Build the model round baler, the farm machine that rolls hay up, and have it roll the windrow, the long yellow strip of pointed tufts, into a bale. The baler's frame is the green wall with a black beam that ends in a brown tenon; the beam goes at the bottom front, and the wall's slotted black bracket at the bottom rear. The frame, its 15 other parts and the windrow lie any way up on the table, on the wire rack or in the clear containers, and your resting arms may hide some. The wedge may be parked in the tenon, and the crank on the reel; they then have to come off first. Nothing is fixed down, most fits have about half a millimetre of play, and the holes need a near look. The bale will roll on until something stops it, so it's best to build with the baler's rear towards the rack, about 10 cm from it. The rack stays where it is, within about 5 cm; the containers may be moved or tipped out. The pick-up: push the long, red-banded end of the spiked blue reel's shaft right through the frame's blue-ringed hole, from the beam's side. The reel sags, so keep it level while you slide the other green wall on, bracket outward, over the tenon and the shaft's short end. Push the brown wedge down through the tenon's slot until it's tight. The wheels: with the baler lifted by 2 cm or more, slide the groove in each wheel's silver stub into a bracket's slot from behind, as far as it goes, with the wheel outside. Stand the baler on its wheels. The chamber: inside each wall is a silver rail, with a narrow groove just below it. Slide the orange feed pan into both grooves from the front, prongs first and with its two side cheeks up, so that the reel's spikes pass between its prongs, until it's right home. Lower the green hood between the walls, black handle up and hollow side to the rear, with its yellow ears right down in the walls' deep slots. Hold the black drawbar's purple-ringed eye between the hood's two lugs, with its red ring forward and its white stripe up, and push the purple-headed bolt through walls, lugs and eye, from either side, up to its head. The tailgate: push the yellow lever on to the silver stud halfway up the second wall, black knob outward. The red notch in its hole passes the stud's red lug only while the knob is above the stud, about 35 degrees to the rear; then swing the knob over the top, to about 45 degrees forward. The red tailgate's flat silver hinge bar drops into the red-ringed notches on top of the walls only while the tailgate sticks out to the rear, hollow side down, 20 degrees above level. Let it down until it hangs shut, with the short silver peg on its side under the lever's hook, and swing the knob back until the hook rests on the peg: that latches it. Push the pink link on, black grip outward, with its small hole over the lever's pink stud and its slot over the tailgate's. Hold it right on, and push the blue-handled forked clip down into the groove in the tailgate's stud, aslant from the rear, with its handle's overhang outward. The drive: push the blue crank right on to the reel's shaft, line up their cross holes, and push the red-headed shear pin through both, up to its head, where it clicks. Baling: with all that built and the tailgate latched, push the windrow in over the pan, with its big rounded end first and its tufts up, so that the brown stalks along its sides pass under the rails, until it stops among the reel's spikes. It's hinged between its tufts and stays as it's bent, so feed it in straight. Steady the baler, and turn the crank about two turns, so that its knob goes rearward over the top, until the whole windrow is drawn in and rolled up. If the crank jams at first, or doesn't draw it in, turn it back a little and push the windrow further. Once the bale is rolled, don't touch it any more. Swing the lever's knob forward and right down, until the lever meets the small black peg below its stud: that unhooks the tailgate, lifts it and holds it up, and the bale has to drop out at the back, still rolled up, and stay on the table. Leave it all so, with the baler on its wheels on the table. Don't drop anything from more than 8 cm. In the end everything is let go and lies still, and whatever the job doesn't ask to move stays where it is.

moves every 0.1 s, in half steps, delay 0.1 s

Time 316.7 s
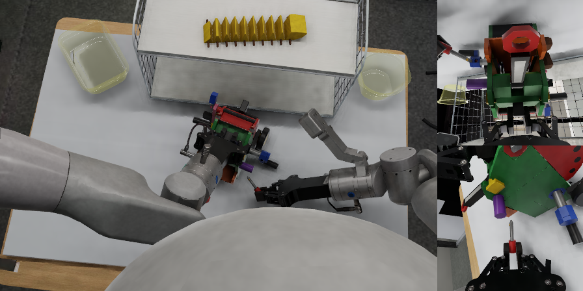C571 R519744313412547501539570560009e600658257 L505724336528571565408501539014e422633297

R492502500480530509492
R492504500480532509492
R492504498479532509492
R492504498479532509492
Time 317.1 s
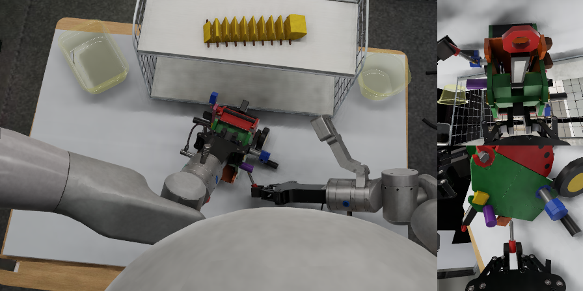C571 R517744315411542516545580540009e602661251 L505724336528571565408501539014e422633297

R494502500480532509492
R496504500480532509492
R496504500479530509492
R496504500479530509492
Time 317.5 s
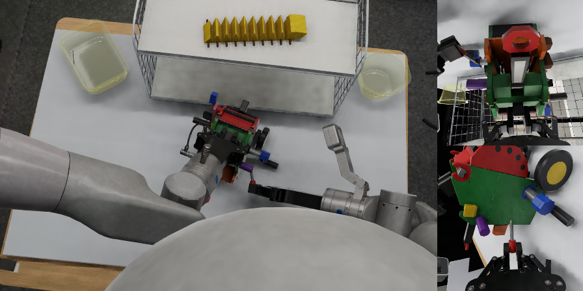C571 R516744316414540531546587517009e602664243 L505724336528571565408501539014e422633297

R496504502480532509492
R498504502480532509492
R496504502480532509492
R496502506480532509492e481518455
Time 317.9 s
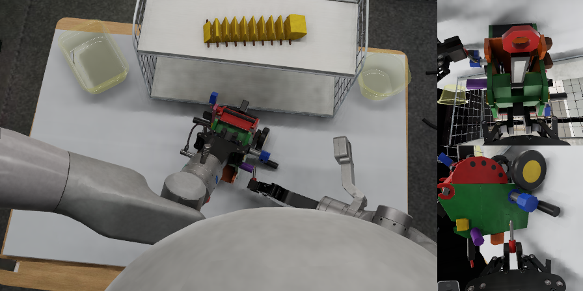C571 R517745318420540545542591494009e601666236 L505724336528571565408501539014e422633297

R496502506479532511492e477520455
R496504506479532511492
R498506506481532511492
R496500502488518507492
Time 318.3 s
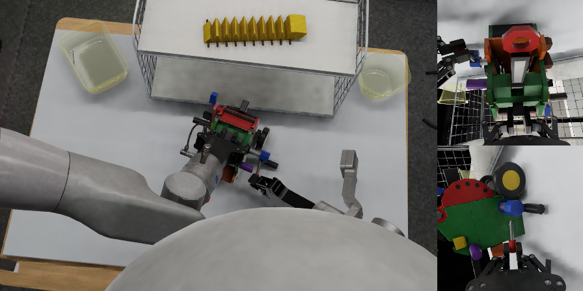C571 R517745321429543557532590472009e598669228 L505724336528571565408501539014e422633297

R496500496496504502492
hold
hold
hold
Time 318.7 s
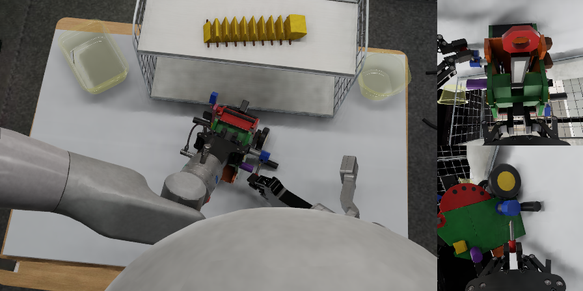C571 R517745321431543558529590467009e597670226 L505724336528571565408501539014e422633297

R500500502
R500502504502502500492
R500504506
R498502506
R500502508
R500500508
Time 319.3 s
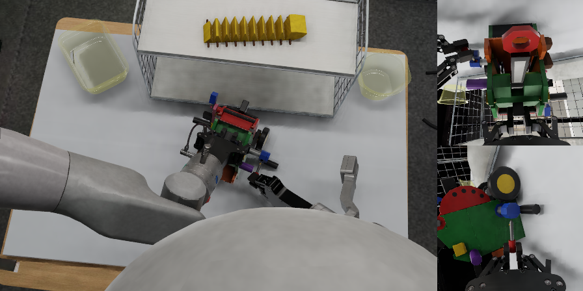C571 R517746322432543559529590468009e596670227 L505724336528571565408501539014e422633297

R500500508
R500498508
R500498506
hold
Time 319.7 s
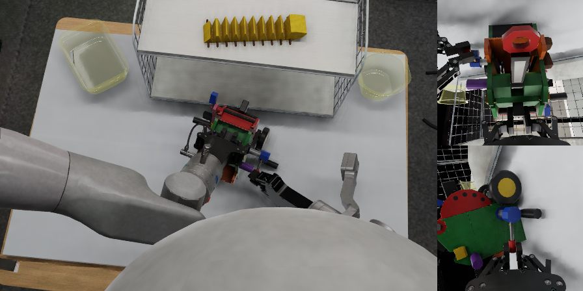C571 R517746323432543559529590468009e596670227 L505724336528571565408501539014e422633297

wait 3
R500500502
R502500504
R502502506
R502502506
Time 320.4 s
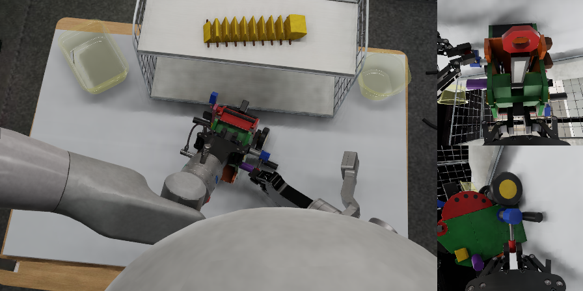C571 R518746324432543559529590468009e596670228 L505724336528571565408501539014e422633297

R502500506
R502500504
hold
hold
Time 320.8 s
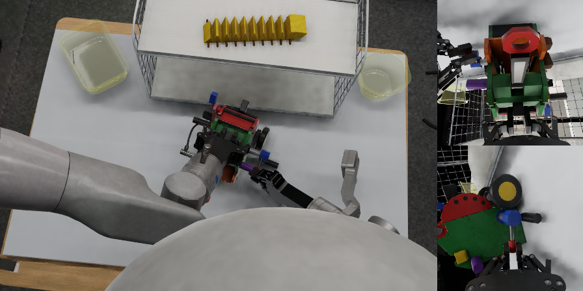C571 R518746324432543559529590468009e596670228 L505724336528571565408501539014e422633297

hold
R502500502502502498492
R504502504
R502502504
R500502504
R502502506
